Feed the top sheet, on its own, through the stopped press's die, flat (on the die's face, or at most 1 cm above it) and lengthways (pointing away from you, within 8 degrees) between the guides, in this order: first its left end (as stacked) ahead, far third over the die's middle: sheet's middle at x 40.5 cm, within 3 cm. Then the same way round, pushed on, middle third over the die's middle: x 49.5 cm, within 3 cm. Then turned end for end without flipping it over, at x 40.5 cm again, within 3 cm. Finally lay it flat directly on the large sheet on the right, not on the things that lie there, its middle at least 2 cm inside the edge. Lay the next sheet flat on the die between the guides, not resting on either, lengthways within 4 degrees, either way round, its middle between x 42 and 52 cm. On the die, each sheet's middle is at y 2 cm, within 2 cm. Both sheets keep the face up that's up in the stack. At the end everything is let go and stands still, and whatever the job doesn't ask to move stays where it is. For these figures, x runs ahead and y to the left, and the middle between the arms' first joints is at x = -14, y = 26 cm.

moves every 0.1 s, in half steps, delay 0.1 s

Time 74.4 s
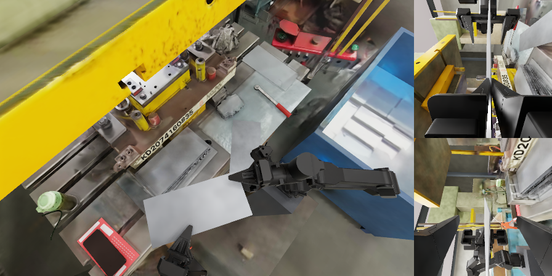C568 R514646276401495487495600501084 L489642249536501593501600499001

hold
hold
R500498500500500500460
R500500500499500498460
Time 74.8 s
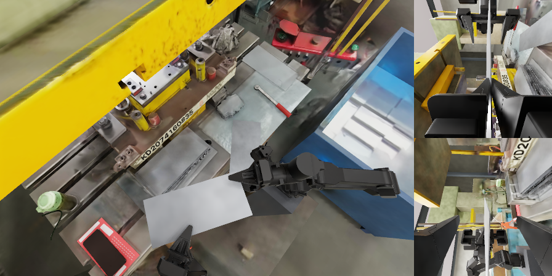C568 R514646276401495487495600501078 L489642249536501593501600499001

R500500500500500500460
R500502500500500500460
R500500500500500500472
R501498502500500500486
